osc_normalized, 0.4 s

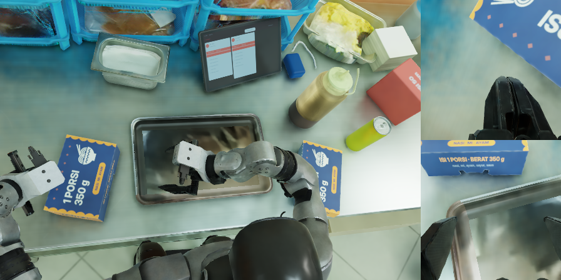R 229 107 80, 15 75 -64, 98 -20 -1, 81. L 230 368 71, 58 -26 -78, -79 -41 -46, 0. Camera -3 194 849, 36 -23 -91, -7 -97 22

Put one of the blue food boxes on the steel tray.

[-0.071, 0.262, -0.090, -0.071, 0.030, 0.007, -1.00, -0.024, -0.021, -0.080, -0.127, -0.084, -0.077, 1.00]
